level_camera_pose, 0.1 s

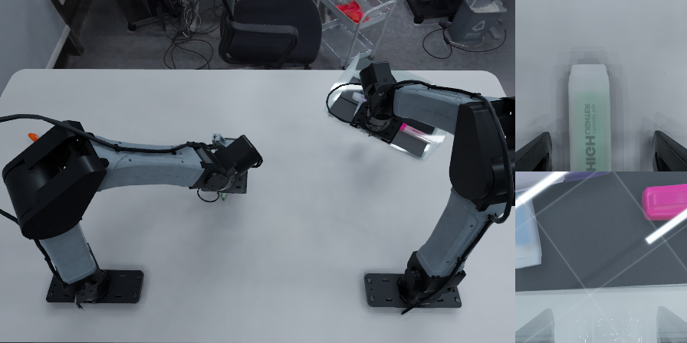R 323 684 503, 26 90 36, 82 -1 -57, 66. L -78 715 362, 3 90 43, 100 -1 -6, 64. Camera 733, 0 88 47, 100 0 0
R581671376526590536582499443066 L481679341503590543600499494064

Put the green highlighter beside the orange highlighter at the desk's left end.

R581670377527589537582498443066 L479680340502591541600501494064
